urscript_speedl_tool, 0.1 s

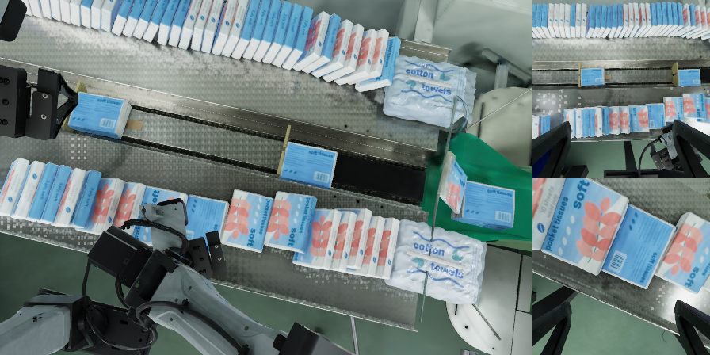R -143 741 68, -4 95 30, 97 -3 24, 98. L -271 432 222, 11 87 48, 97 0 -23, 98. Camera 901, 0 96 27, 100 0 0

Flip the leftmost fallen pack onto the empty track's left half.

speedl(in_tool([-0.009, 0.003, 0.066, 0.00, 0.00, 0.00]), a=5) # right
rq_move(0) # right
speedl(in_tool([0.000, 0.000, 0.000, 0.00, 0.00, 0.00]), a=5) # left
rq_move(0) # left
